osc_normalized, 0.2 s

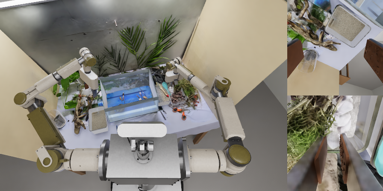R 677 -221 76, 4 1 -100, -26 96 0, 16. L 452 354 327, -17 15 -98, -70 -72 1, 80. Camera -148 -18 1255, 52 3 -85, 1 -100 -2

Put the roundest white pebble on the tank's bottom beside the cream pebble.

[0.003, -0.001, 0.312, 0.000, 0.000, 0.000, 0.71, 0.000, 0.000, 0.000, 0.000, 0.000, 0.000, -0.90]
